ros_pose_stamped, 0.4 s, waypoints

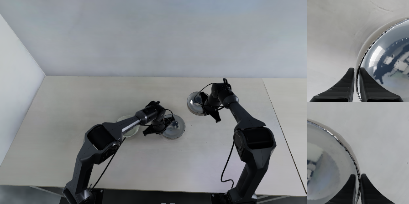R 396 -242 124, 9 5 -100, -91 -40 -10, 6. L 311 -11 80, 3 -10 -99, 46 -88 11, 5. Camera -88 4 936, 56 2 -83, 2 -100 -1
right_pose: {position: {x: 0.3965, y: -0.2417, z: 0.1243}, orientation: {x: -0.835, y: 0.547, z: -0.024, w: 0.043}}
right_gripper: {position: 0.0057}
left_pose: {position: {x: 0.3106, y: -0.0105, z: 0.0798}, orientation: {x: 0.970, y: 0.236, z: 0.003, w: 0.054}}
left_gripper: {position: 0.0055}

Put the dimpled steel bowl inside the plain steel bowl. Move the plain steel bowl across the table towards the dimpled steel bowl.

right_pose: {position: {x: 0.3967, y: -0.2417, z: 0.1244}, orientation: {x: -0.835, y: 0.547, z: -0.024, w: 0.044}}
right_gripper: {position: 0.0000}
left_pose: {position: {x: 0.3113, y: -0.0178, z: 0.0678}, orientation: {x: 0.971, y: 0.232, z: 0.009, w: 0.064}}
left_gripper: {position: 0.0000}
